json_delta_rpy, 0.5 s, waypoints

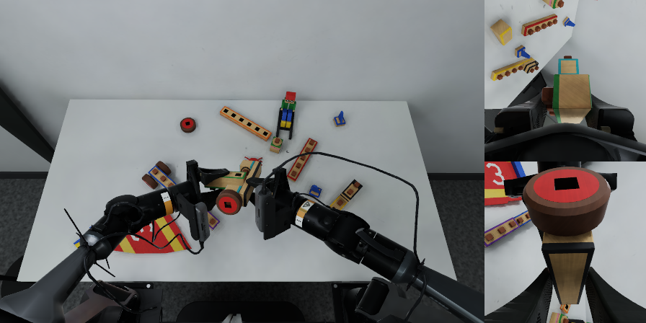R 220 -15 265, 53 69 -48, 64 4 77, 31. L 251 50 227, 44 -85 -29, 63 6 77, 43. Camera -4 14 884, 42 -1 -91, 1 -100 1

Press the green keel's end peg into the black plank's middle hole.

{"right": {"position": {"x": -5.1, "y": 10.6, "z": 2.2}, "rotation": {"roll": 0.7, "pitch": 0.0, "yaw": 1.5}, "grip": 0.16}, "left": {"position": {"x": -16.7, "y": -17.3, "z": 15.4}, "rotation": {"roll": -3.1, "pitch": -1.4, "yaw": -3.6}, "grip": 0.28}}
